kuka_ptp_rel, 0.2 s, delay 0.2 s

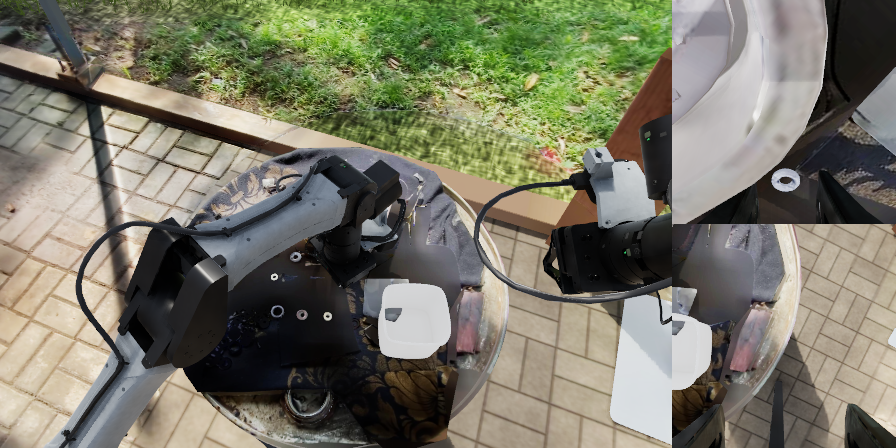R joints 5 76 88 -78 0 -4, 280 -282 258, 41 5 -91, 16 -99 2, 59. L joints -41 145 129 -75 0 9, 366 -6 15, -2 1 -100, -76 -64 1, 30. Camera 19 -24 696, 55 4 -83, 8 -100 0

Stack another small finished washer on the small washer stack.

R: GRIP(60.1)
L: PTP_REL {A1 -0.10, A2 0.08, A3 -0.40, A4 0.34, A5 -0.15, A6 -0.02}
L: GRIP(5.7)
